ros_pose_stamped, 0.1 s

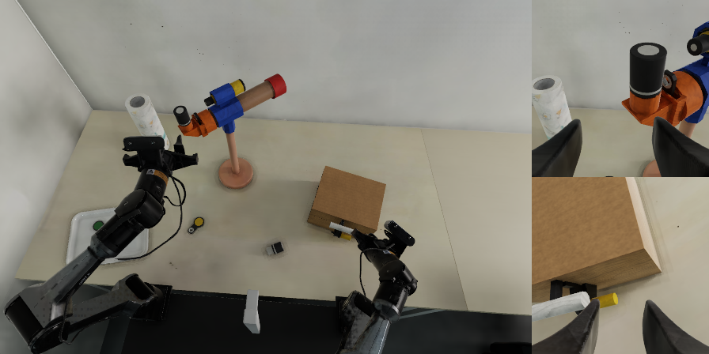R 187 -331 151, 61 0 -79, -48 -79 -37, 31. L 324 223 406, 94 8 -32, 9 -100 0, 51. Camera -97 -41 1021, 48 2 -88, 6 -100 1
right_pose: {position: {x: 0.1871, y: -0.3310, z: 0.1510}, orientation: {x: -0.896, y: 0.305, z: -0.306, w: 0.102}}
right_gripper: {position: 0.0310}
left_pose: {position: {x: 0.3243, y: 0.2230, z: 0.4059}, orientation: {x: -0.813, y: -0.034, z: -0.581, w: 0.027}}
left_gripper: {position: 0.0513}

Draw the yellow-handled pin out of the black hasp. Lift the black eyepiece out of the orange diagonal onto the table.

right_pose: {position: {x: 0.1842, y: -0.3280, z: 0.1309}, orientation: {x: -0.896, y: 0.340, z: -0.248, w: 0.144}}
right_gripper: {position: 0.0298}
left_pose: {position: {x: 0.3443, y: 0.2039, z: 0.4326}, orientation: {x: -0.791, y: -0.060, z: -0.608, w: 0.034}}
left_gripper: {position: 0.0510}
